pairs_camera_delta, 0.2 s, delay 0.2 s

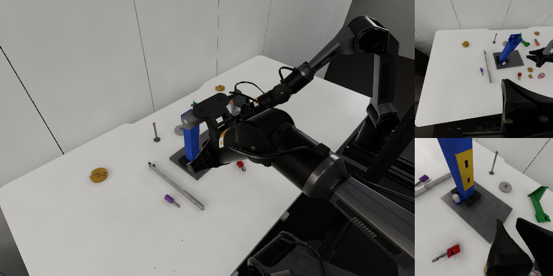R 74 -47 898, -72 40 57, 4 -79 61, 29. L -2 33 534, -40 19 90, 77 -47 44, 0. Camera 686, 0 -72 -69

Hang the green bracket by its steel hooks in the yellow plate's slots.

R: position x=-18 y=-27 z=+50 rotation rx=-2.0 ry=+4.3 rz=-1.4 grip=+1 | L: position x=+0 y=+0 z=+0
